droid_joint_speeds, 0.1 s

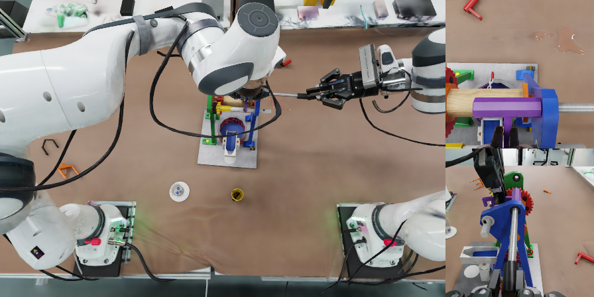R joints 28 -28 -12 -155 73 129 -118, 380 -238 322, 9 87 -48, 100 -9 3, 16. L joints -45 14 -16 -96 11 116 -60, 367 -33 311, 18 -2 -98, -8 -100 1, 6. Camera -10 28 930, 33 2 -94, 0 -100 -3

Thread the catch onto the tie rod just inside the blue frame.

[0.00, 0.00, -0.01, 0.00, -0.01, 0.00, 0.00, 1.00, -0.04, -0.07, 0.01, -0.14, 0.14, 0.15, -0.12, 1.00]
